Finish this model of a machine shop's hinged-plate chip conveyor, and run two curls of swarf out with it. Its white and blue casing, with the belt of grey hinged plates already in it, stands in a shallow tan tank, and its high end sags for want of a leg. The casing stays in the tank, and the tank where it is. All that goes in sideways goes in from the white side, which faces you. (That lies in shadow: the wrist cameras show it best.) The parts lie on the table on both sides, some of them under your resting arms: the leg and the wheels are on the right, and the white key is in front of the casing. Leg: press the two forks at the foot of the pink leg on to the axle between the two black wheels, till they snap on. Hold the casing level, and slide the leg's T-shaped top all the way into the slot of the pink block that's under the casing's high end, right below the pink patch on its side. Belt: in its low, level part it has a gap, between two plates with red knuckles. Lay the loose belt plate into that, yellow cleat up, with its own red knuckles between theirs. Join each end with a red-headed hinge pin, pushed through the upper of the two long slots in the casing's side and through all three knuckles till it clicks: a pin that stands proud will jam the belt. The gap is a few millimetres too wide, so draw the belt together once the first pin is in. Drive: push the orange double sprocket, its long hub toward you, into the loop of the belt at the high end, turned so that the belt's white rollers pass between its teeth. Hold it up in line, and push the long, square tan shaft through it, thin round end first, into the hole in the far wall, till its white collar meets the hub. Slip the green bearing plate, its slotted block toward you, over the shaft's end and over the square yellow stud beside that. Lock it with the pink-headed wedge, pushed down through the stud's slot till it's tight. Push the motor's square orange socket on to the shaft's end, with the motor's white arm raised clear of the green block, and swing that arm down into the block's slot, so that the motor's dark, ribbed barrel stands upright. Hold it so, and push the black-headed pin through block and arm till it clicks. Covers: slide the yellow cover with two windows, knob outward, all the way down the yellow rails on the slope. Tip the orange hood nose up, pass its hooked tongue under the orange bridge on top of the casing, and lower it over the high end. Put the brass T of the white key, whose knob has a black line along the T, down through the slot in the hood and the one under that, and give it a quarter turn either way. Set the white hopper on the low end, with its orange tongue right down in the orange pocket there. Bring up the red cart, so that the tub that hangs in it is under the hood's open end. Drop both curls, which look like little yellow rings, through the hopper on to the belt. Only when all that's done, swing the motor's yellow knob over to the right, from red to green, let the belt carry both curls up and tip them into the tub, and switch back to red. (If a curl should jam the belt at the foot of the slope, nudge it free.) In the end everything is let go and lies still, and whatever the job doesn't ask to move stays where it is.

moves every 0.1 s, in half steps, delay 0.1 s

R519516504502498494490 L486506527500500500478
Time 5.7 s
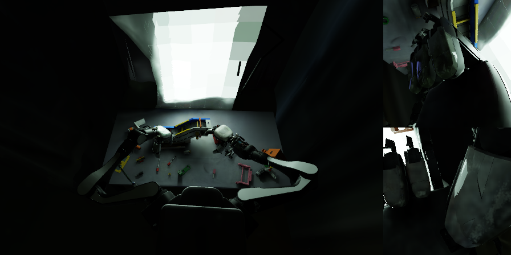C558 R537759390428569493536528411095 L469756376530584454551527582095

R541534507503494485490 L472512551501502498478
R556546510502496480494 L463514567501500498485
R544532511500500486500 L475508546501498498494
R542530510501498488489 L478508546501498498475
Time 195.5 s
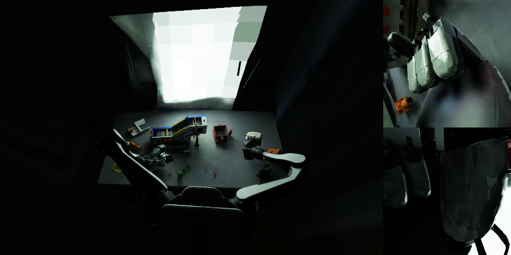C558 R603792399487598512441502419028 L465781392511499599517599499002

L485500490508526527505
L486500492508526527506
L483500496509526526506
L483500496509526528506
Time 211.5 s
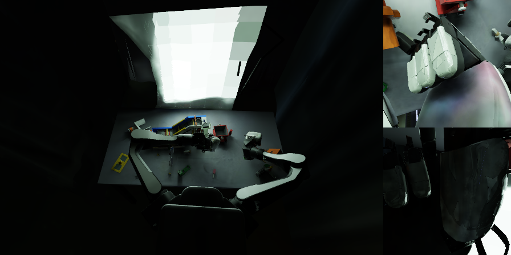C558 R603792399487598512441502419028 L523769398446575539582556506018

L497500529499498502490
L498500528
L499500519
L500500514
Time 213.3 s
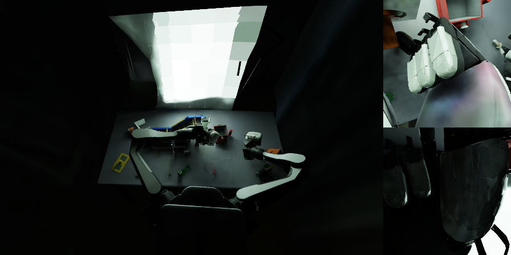C558 R603792399487598512441502419028 L522769408445574539582557506018

L499500509
L498500506
hold
hold
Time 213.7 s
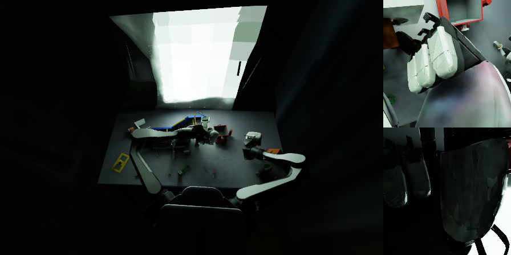C558 R603792399487598512441502419028 L522769409445574539582557506018

hold
L502502501500500500515
L504502501500500500515
L503502500500500500511
L501502498500500500506
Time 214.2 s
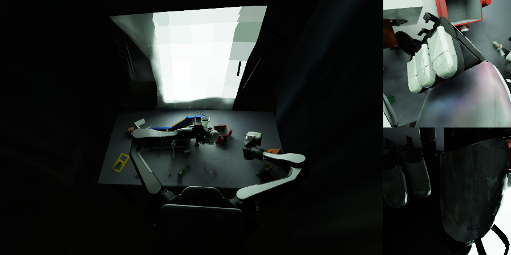C558 R603792399487598512441502419028 L523769410445574540582557506022

L500502500499500502505
hold
L507490497500498500508
L512478494500498500508
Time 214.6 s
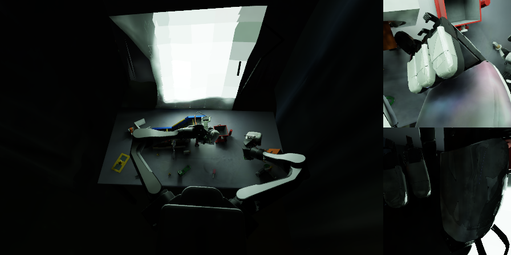C558 R603792399487598512441502419028 L523768410445574539582557507023

L524462473500500500516
L533454452497500500515
L516466438489490505512
L497480434483478510509
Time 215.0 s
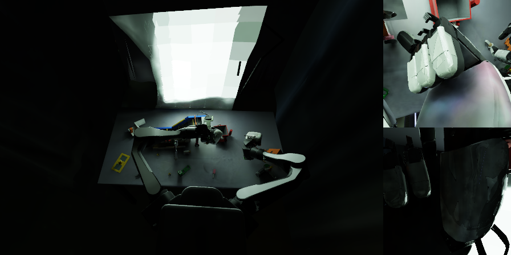C558 R603792399487598512441502419028 L527760403443575535581557509034

L477494442480472515507
L471500451480470515505
L469504454479470512505
L467506457479470512505
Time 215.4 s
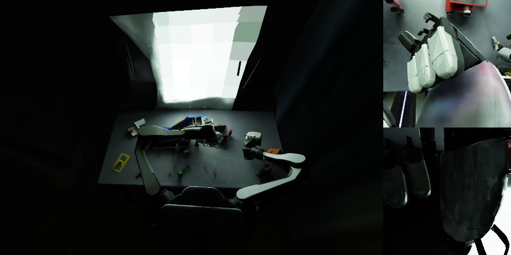C558 R603792399487598512441502419028 L522761392432573510573566517036

L465508456478468514500
L465508456480468515500
L465508456480468515500
L464508458479470512500
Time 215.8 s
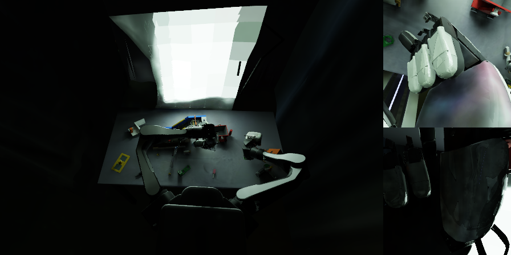C558 R603792399487598512441502419028 L515762383427567483563574523037

L464510458478470514500
L464510458480468515500
L464510458480466515500
L465510459480468515500
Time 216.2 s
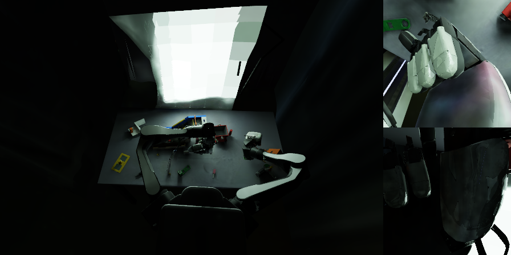C558 R603792399487598512441502419028 L509764374429556458551583525037

L464510460480468515500
L464508460480468515500
L465506459480468515500
L467506460479468517500
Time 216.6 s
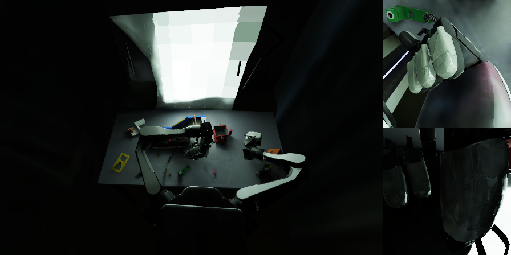C558 R603792399487598512441502419028 L503766365436542435537590523037

L468506463479468517500
L469506464480466515500
L470504462481466516500
L470504462480468518500
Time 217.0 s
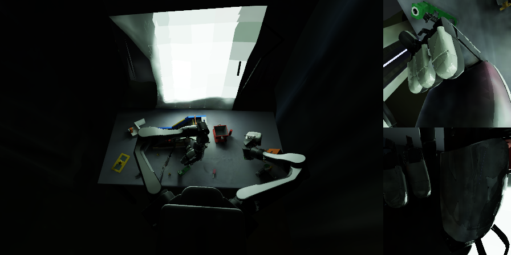C558 R603792399487598512441502419028 L498767357450526417522596517037

L471502465479468517500
L472502466479468517500
L471500468480468518500
L473500469481470516500
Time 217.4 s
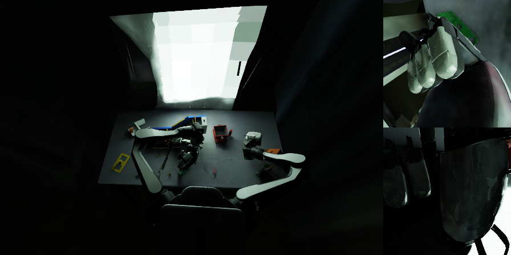C558 R603792399487598512441502419028 L493768350468509406509599506037

L482500480488480511500
L486500485489482509500
L487498484489480509500
L487498481488482511500
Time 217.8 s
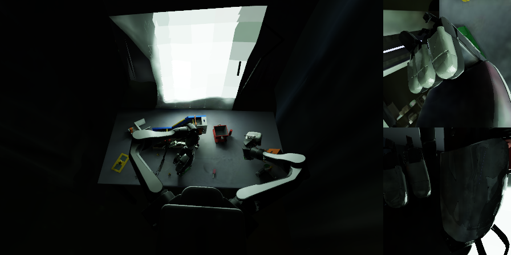C558 R603792399487598512441502419028 L490768346482499402501600498037

L488498489491488509500
L491498491493490507500
L492498490494488505500
L491498491493488507500
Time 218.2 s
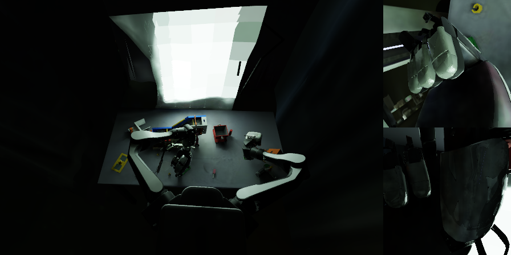C558 R603792399487598512441502419028 L488767344490493401497600493037

L491498491493488507500
L492498490493488507500
L491498491494490505500
L493498495495494504500
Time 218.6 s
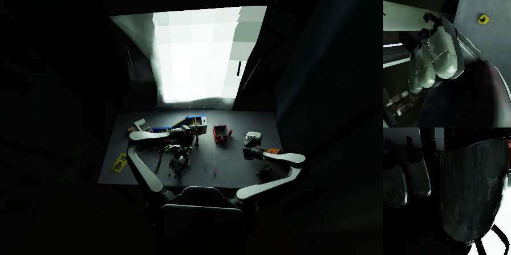C558 R603792399487598512441502419028 L487767342498489401493599489037

hold
hold
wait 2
L491498491493488507500
L485496482485474514500
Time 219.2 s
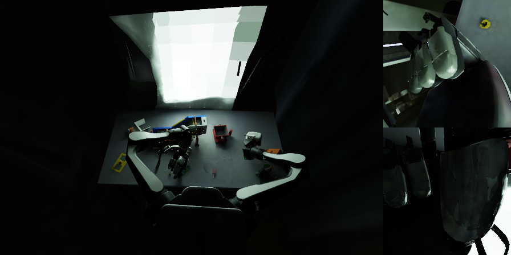C558 R603792399487598512441502419028 L487767341502486401492599486037

L479494481480468518500
L479494485480468518500
L481494489482470519500
L482494490482470519500
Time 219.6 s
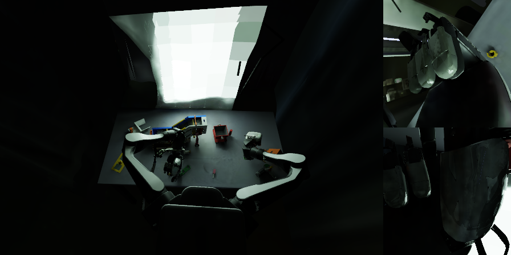C558 R603792399487598512441502419028 L483766337526475407484594470037

L482494490482468519500
L481496492482468519500
L482496495482470519500
L485498497482470519500
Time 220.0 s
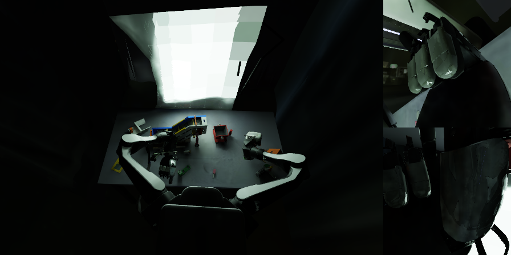C558 R603792399487598512441502419028 L480765335549468419480586454037

L485498497482470519500
L485498497481468521500
L486498500481468521500
L487498501481470521500
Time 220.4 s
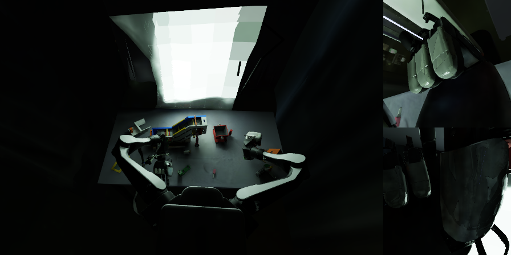C558 R603792399487598512441502419028 L478765334569466436480576438037

L486500502481470521500
L488500504482470519500
L488500504482472522500
L489500505482472522500
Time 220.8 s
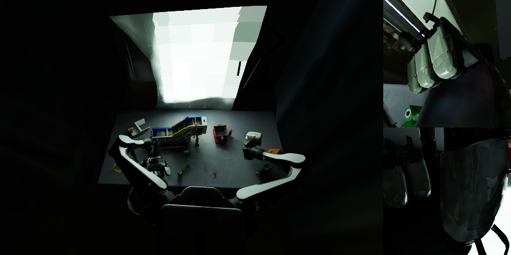C558 R603792399487598512441502419028 L475765335585470457484564425037

L488500506481472521500
L487502508481470521500
L489502509482472522500
L489502509481472523500
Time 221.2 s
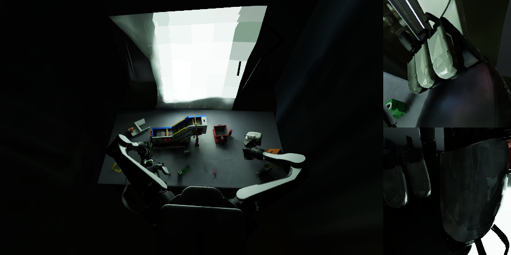C558 R603792399487598512441502419028 L473765336596480478491551414037

L489500509481472521500
L489500509481472521500
L490500510480472522500
L489500512480472522500
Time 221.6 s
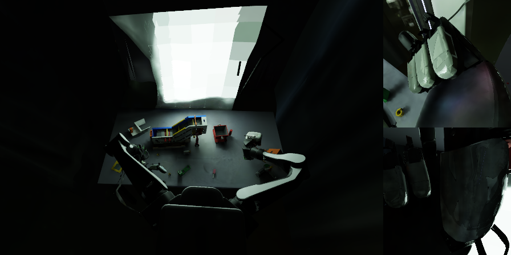C558 R603792399487598512441502419028 L471766338600494500502538407037

L489502512479474520500
L491502513479474520500
L491502513479474520500
L488502514479474520500
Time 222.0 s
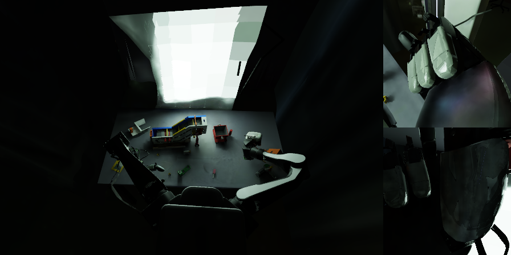C558 R603792399487598512441502419029 L469767341598511519516525404037

L487502515480472522500
L490502515480472522500
L490502515479474520500
L489504516479474520500
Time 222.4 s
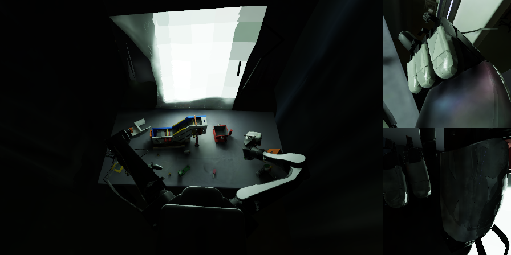C558 R603792399487598512441502419029 L467768344589529534531514406037

L486504517479474520500
L486504517479472520500
L487504515478472521500
L487504515478474521500
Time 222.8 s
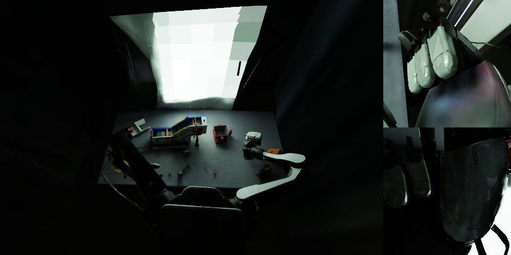C558 R603792399487598512441502419029 L463770348576549544547506412037

L487502515480476518500
L488502514484478513500
L490502510488482511500
L497500505494490505500
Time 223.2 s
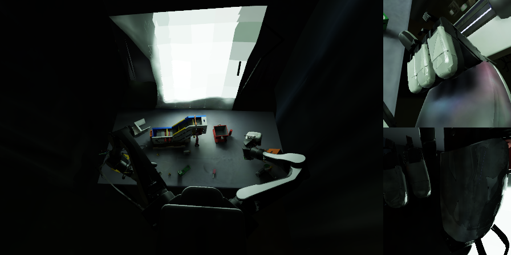C558 R603792399487598512441502419029 L461771351562562548560502420037

L498498503494494505505
L495500504491490506505
L494500505493488507500
L494502505491488509500
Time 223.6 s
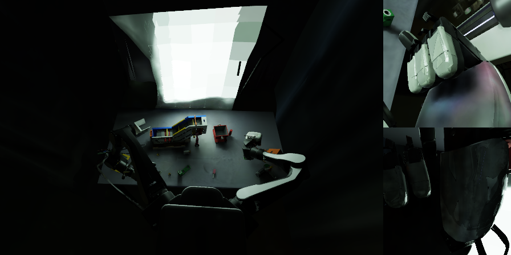C558 R603792399487598512441502419029 L459771352556567548565501424038

L494502505490490508500
L498500503495494504500
hold
hold
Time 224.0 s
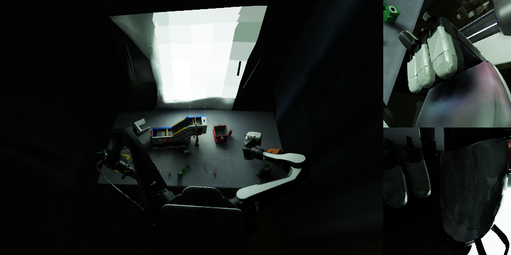C558 R603792399487598512441502419029 L459771353552571548568500427038

hold
hold
R497518500
R496534502
R496542499
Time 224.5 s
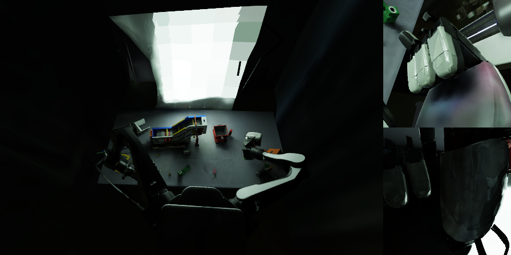C558 R603794399486598513441502419029 L459771353552571548568500427038

R496538499
R497524498
R498518499
R499516502
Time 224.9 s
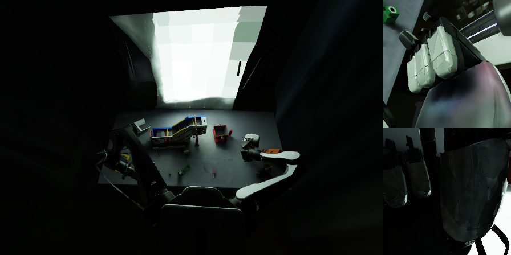C558 R602799399486598512441501419029 L459771353552571548568500427038

R499518502
R499518502
R499518502
R500518500
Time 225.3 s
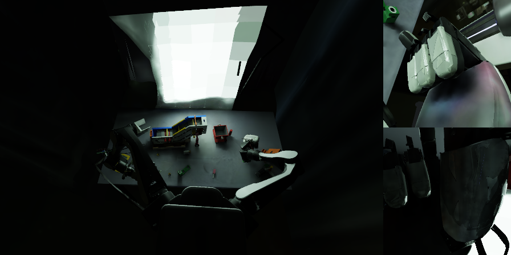C558 R601802399486598512441501419029 L459771353552571548568500427038

R500514500
R500508500497500500471
R500508500497498500471
R502506501500498500483
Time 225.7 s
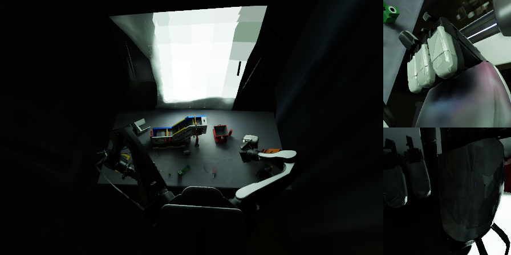C558 R601803399486598511441501419009 L459771353552571548568500427038

hold
R500504497
R500502497
hold
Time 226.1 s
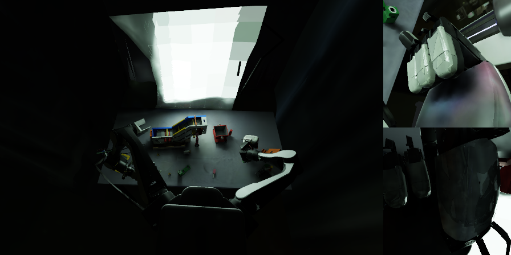C558 R602803400486598512442502419008 L459771353552571548568500427038

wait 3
R498468499
R498436499
R470412523509490501496
R446404543517482500496
R433426534520472502496
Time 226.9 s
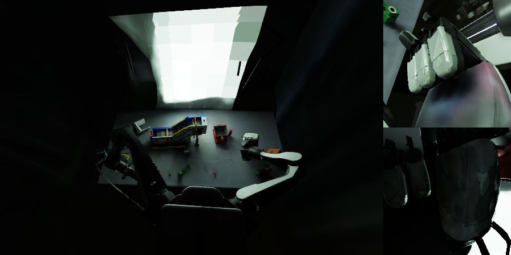C558 R598792401488599511447503415008 L459771353552571548568500427038

R429448518518466505496
R438470498514464505496
R450478492513464502496
R458486483512464501496
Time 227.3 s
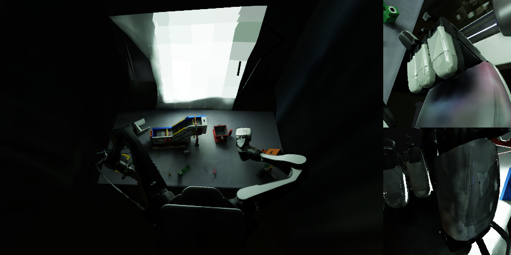C558 R584784404481596519470513406008 L459771353552571548568500427038

R462490478509464501496
R466490476510462500496
R467488477510464500496
R470490477508464499496
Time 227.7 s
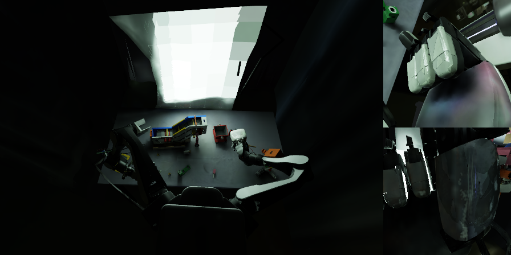C558 R575783400473594521496520402008 L459771353552571548568500427038

R469490478508464499496
R469488478508464499496
R469488478507466500496
R468486480508466499496
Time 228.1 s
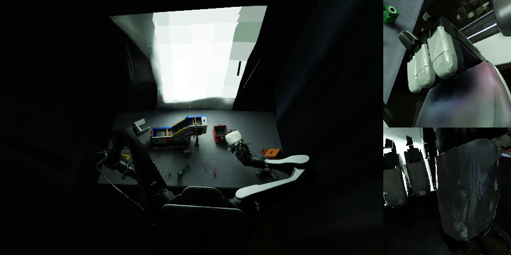C558 R566781395467593518521526406008 L459771353552571548568500427038

R468486480510464500496
R467484482510464500496
R471486482510464500496
R470484484512464501496
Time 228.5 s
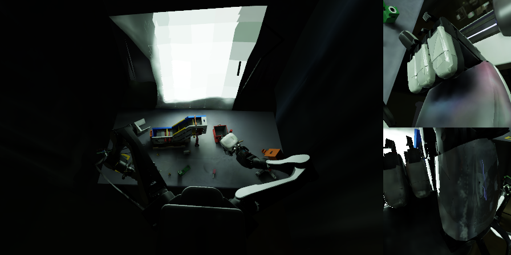C558 R557779389461591512546530417008 L459771353552571548568500427038

R471484485512466501496
R471482485510466502496
R469480485510466502496
R470480487513466502496
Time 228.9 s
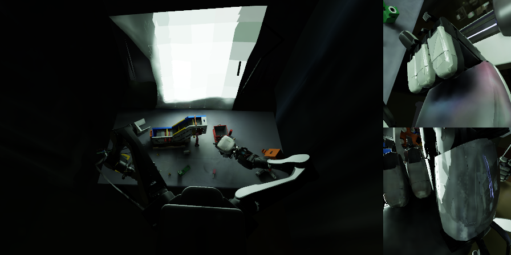C558 R550777384458591506566534433008 L459771353552571548568500427038

R469480488513464502496
R466480486512464504496
R465480488513464506496
R464478485513464506496
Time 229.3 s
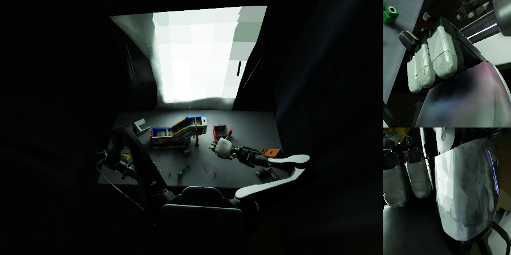C558 R544775379456590500580539454008 L459771353552571548568500427038

R463480484511464505496
R460480484511462505496
R457480485513462506496
R454480485511464508496
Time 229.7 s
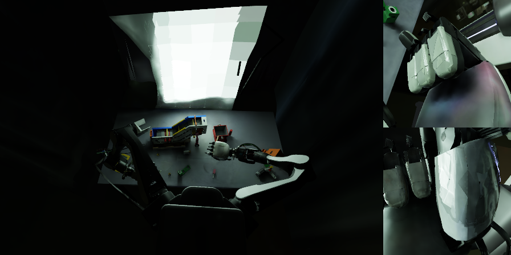C558 R538773374456590493588542479008 L459771353552571548568500427038

R457482485510468507496
R464484489508476506496
R469488493505482506496
R473490496505484503496
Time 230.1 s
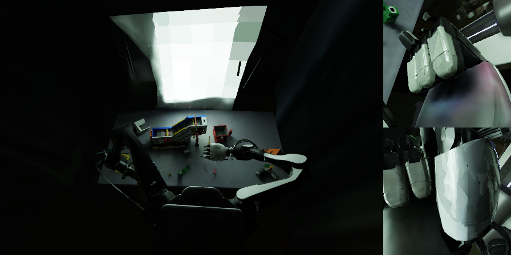C558 R532772371455589488589544496008 L459771353552571548568500427038

R476494496503486502496
R478492497505488503496
R481492496505490503496
R482492495503490502496
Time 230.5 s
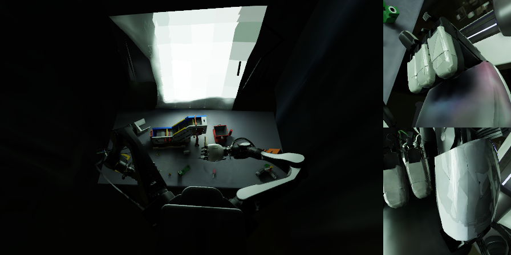C558 R528772369456589486589545503008 L459771353552571548568500427038

R483494496503490502496
R485494497503492502496
R491494499503494502496
R494494501
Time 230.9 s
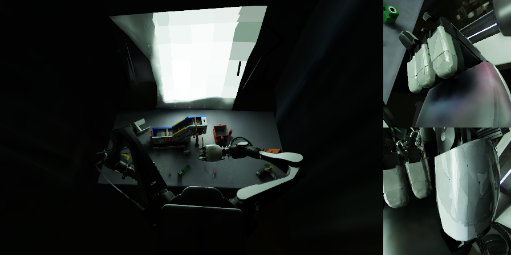C558 R526771368456589484589545507008 L459771353552571548568500427038

R498494503
R499494502
R500496503
R500496503
R500496503
hold
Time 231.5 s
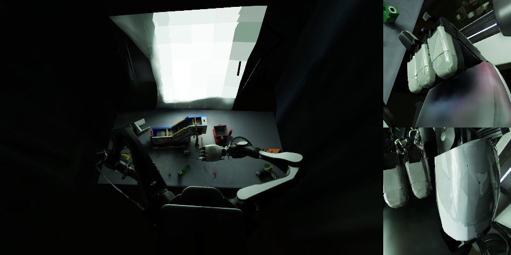C558 R526771368456588485589546508008 L459771353552571548568500427038

hold
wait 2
R499498509500498500496
R499496519500496500496
R496494527500496500496
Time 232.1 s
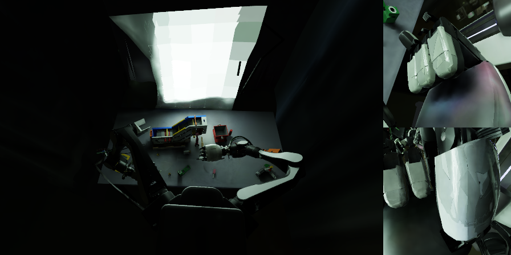C558 R526771369457589484589545510008 L459771353552571548568500427038

R494496525
R495496518
R496498512
R496500512
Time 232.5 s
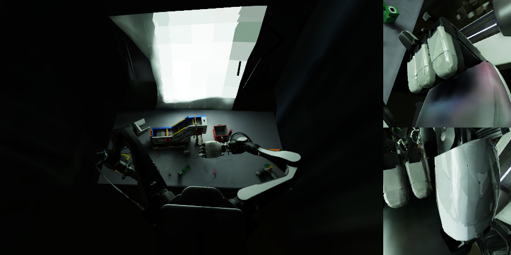C558 R526770373457589484589545511008 L459771353552571548568500427038

R496500512
R497500515
R497500515
R497500515
